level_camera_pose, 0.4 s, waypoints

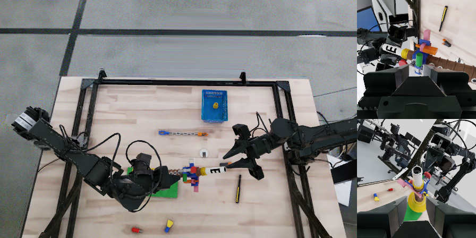R 159 789 211, -90 5 -43, -38 -54 75, 28. L -12 773 152, 86 46 21, -47 88 2, 22. Camera 1045, 0 91 42, 100 0 0
R540697303410505457462446575028 L497693288586546521453588502022

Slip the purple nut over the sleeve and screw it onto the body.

R545707312416533457446446564031 L497693288586546521453588502023
